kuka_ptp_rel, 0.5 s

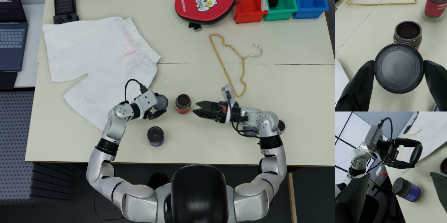R joints -32 -38 7 3 86 65 29, 299 -31 179, 24 97 -10, 58 -23 -78, 73. L joints -32 49 -21 -4 -25 34 -51, 341 93 115, 43 -73 -53, -89 -45 -10, 56. Camera -17 58 1109, 31 1 -95, -1 -100 -1

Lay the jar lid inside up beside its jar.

R: PTP_REL {A1 11.77, A2 -6.35, A3 -2.86, A4 -9.47, A5 -13.96, A6 -11.70, A7 5.29}
R: GRIP(73.3)
L: PTP_REL {A1 -11.93, A2 -10.92, A3 -15.76, A4 20.54, A5 9.60, A6 0.78, A7 -3.41}
L: GRIP(15.1)
